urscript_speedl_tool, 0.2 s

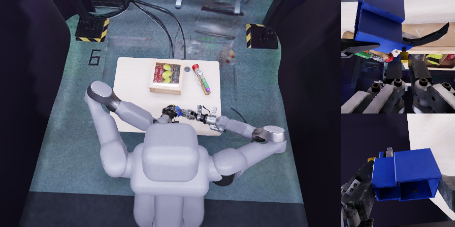R 57 1262 414, -95 8 29, 9 100 0, 74. L 23 1215 440, 24 69 68, -96 6 28, 10. Camera 1374, 0 95 30, 100 0 0

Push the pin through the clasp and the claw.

speedl(in_tool([-0.004, -0.002, 0.001, 0.03, -0.01, -0.01]), a=5) # right
rq_move(158) # right
speedl(in_tool([-0.003, 0.002, 0.000, -0.12, 0.17, -0.12]), a=5) # left
rq_move(255) # left
